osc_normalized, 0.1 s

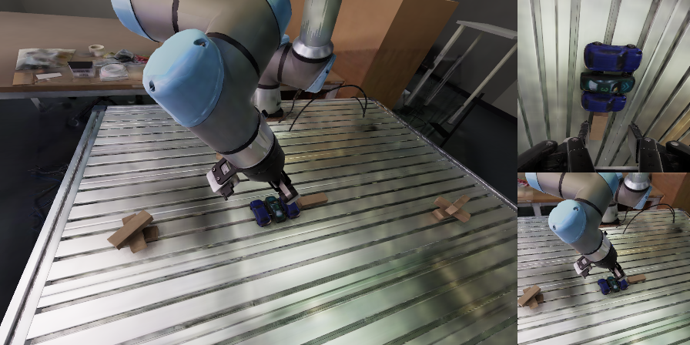R 447 -93 86, -10 57 -81, -98 -17 0, 44. Camera 688 -270 415, -64 29 -72, 29 95 12

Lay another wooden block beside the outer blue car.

[0.004, -0.157, 0.017, -0.084, -0.017, 0.081, -0.01]
